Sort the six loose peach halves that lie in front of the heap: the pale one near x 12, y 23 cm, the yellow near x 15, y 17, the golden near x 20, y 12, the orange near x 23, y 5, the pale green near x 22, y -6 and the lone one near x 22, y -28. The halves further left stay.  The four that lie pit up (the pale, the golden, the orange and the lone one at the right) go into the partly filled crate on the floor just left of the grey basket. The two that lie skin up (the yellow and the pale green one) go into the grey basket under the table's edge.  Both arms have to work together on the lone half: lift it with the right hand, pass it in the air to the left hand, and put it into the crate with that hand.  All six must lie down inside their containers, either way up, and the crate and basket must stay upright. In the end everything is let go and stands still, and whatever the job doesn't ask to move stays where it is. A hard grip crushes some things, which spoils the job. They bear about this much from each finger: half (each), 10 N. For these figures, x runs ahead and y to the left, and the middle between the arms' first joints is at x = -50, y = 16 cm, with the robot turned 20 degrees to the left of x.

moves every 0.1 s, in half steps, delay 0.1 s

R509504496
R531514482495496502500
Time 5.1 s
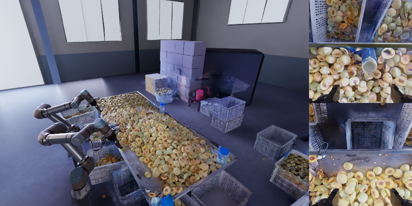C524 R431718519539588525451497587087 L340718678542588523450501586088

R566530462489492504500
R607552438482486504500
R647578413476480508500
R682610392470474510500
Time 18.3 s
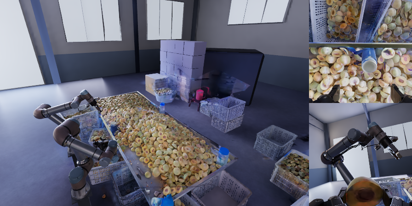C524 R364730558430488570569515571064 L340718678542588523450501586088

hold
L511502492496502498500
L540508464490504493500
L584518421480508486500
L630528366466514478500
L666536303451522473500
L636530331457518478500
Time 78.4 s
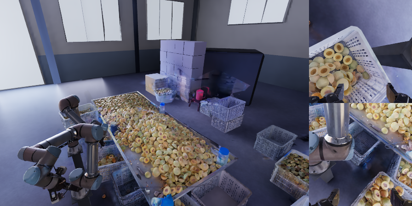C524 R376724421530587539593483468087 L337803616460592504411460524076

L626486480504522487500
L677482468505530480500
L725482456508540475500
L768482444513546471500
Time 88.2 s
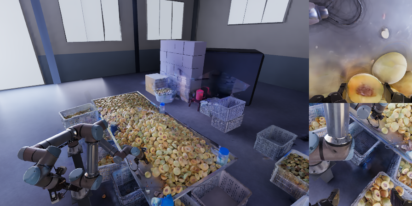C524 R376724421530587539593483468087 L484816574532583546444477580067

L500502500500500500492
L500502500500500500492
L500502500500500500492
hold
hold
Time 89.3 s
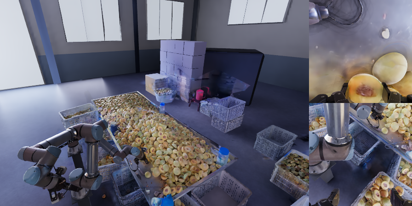C524 R376724421530587539593483468087 L483816574533583545444478580059

L436466502479492503500
L417454505471490504500
L394446505465488503500
L371440507460486504500
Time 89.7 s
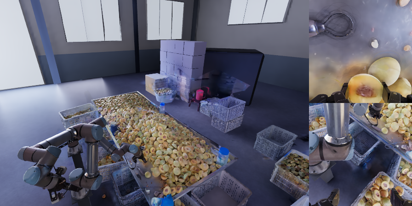C524 R376724421530587539593483468087 L475812574530587538442485580059

L348436509455484504500
L326434511452484507500
L303434513449482508500
L284436517446482509500
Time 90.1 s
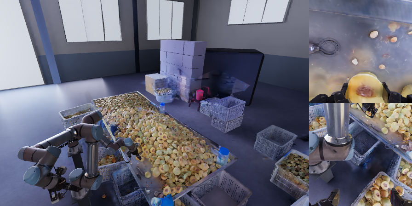C524 R376724421530587539593483468087 L457805575526594523437498578059

L264440520444482510500
L248444521443482512500
L301460517455486509500
L293466519454488511500
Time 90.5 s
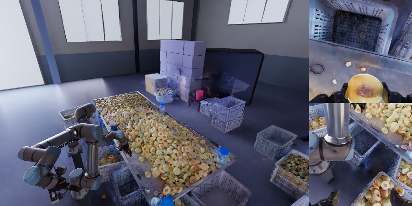C524 R376724421530587539593483468087 L429798577521598503431513572059

L282472520454488511500
L258476524451488513500
L239480526450486515500
L295486520461490512500
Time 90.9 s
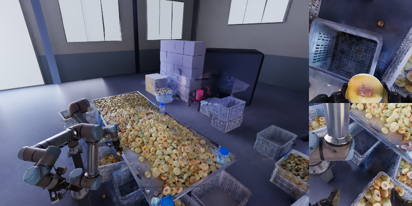C524 R376724421530587539593483468087 L402795579516597485427522565059

L293492519461490512500
L295500520462490512500
L285504522460490513500
L281510522462492514500
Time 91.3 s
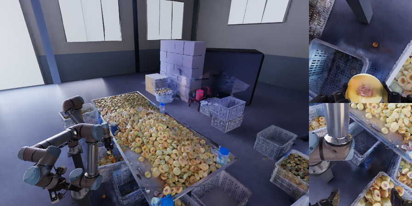C524 R376724421530587539593483468087 L377794581512595470423528557059

L290512522462492514500
L311516519467494512500
L337516517471494512500
L370514513478496509500
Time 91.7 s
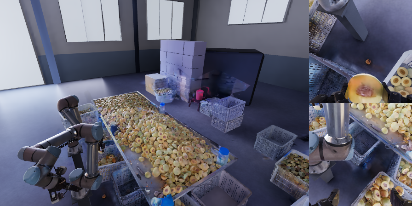C524 R376724421530587539593483468087 L353796584508589456420532550059

L405510511483498507500
L440506508489498504500
L466504505493500501500
L483502503
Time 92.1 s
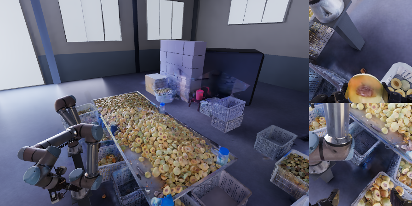C524 R376724421530587539593483468087 L342797585506587450418533547059

L491500500
L496500500
hold
hold
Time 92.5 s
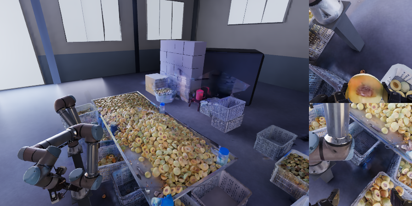C524 R376724421530587539593483468087 L341797585506586450419534547059

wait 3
L505502503502498501500
L517512506504496500500
L537526512509494500500
L560544519514490498500
L582566528521486497500
L601588539526482497500
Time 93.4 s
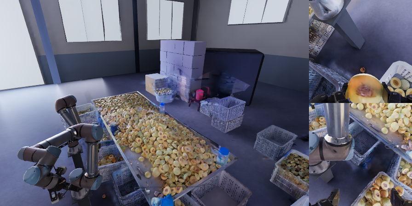C524 R376724421530587539593483468087 L345801586508588453417532546059

L618612550531480496500
L627634564536478496500
L632654575538476495500
L630674590543474495500
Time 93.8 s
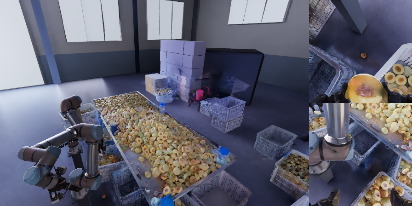C524 R376724421530587539593483468087 L359814593513593466414528543059

L623690602546472494500
L611702614546472494500
L595710624546474494500
L574712629546474494500
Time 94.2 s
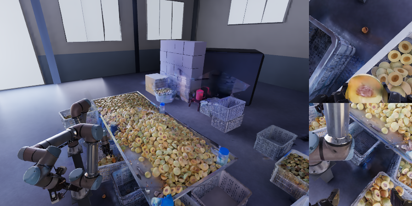C524 R376724421530587539593483468087 L374837605518597486410522538059

L554710632544476493500
L533700631543478495500
L515686626538480495500
L502666617536482496500
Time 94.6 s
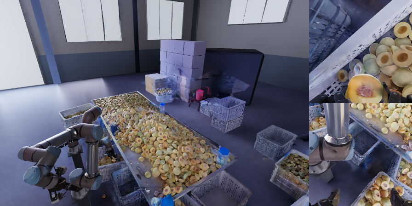C524 R376724421530587539593483468087 L381862620521598505407518533059

L490642605531484496500
L486614587524486496500
L486582564517490497500
L490552542512494499500
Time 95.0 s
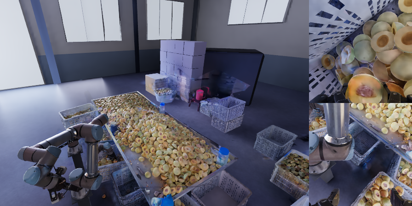C524 R376724421530587539593483468087 L380878632522596518406516529059

L495530524507496499500
L498516513
L499508506
L500504504
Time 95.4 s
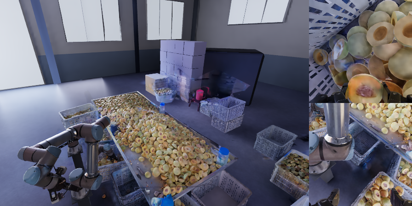C524 R376724421530587539593483468087 L379881635522595521405515528059

hold
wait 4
L500500500500500500507
L498498499500500500507
L499498497500500500507
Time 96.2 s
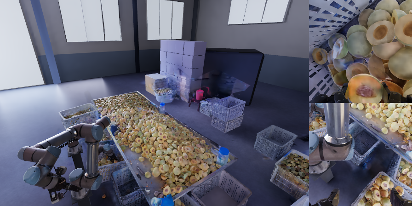C524 R376724421530587539593483468087 L379882635522595522405515528059

L499498497500500500507
hold
hold
hold
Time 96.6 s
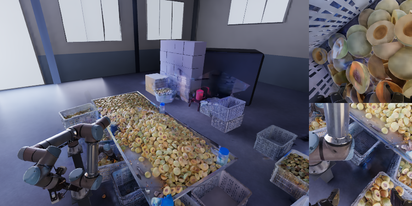C524 R376724421530587539593483468087 L379882635522595522405515527066

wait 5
L501496498
L504482487496502500500
L509460469490506502500
L513434448483508503500
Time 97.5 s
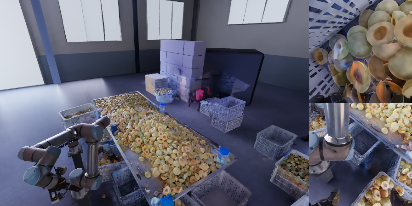C524 R376724421530587539593483468087 L379880634522595521405516528066

L514404427479514503500
L510376409473516504500
L502350394469520504500
L489328380464522504500
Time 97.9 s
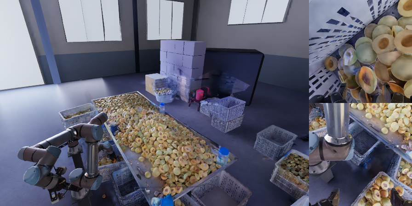C524 R376724421530587539593483468087 L381868625521597511407517532066

L472310374460526504500
L453298371455528504500
L432292372454530506500
L412290377453532505500
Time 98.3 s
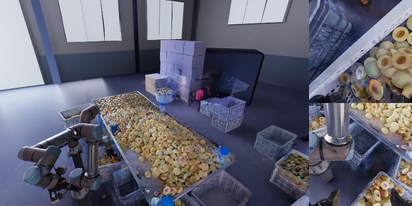C524 R376724421530587539593483468087 L378845610520598492410521538066

L395294384453532505500
L381302393453532504500
L370316406455530504500
L367334418458530504500
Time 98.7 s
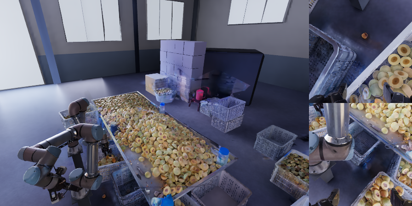C524 R376724421530587539593483468087 L365820596515594471415528545066

L368354429461528503500
L375374442465526503500
L389396453470522501500
L408420465477518502500
